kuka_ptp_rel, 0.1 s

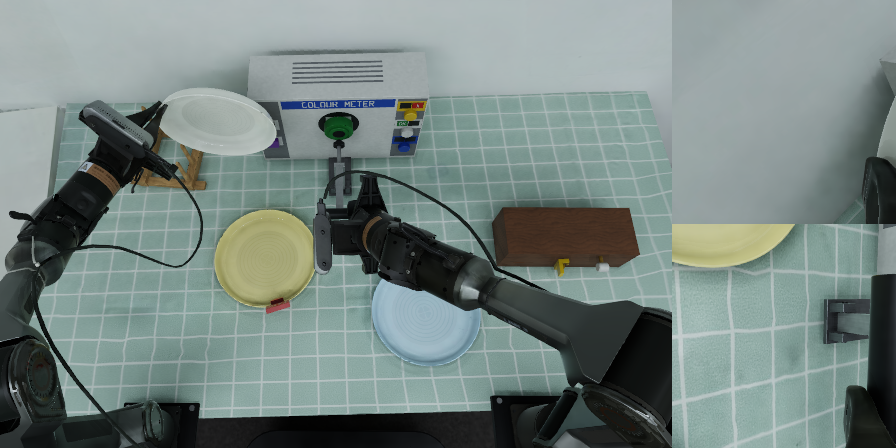R joints 50 94 -59 -40 28 -18, 315 -20 143, 59 26 -77, 79 0 61, 18. L joints 14 88 -46 59 -43 -15, 439 271 250, 91 -38 -18, -41 -75 -51, 2. Camera 3 -5 858, 38 2 -92, 0 -100 -2

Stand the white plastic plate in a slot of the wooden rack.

R: PTP_REL {A1 -0.64, A2 0.18, A3 -1.06, A4 0.70, A5 0.30, A6 -1.50}
R: GRIP(0.0)
L: PTP_REL {A1 2.30, A2 1.48, A3 -2.29, A4 2.41, A5 -1.63, A6 -0.74}
L: GRIP(0.0)
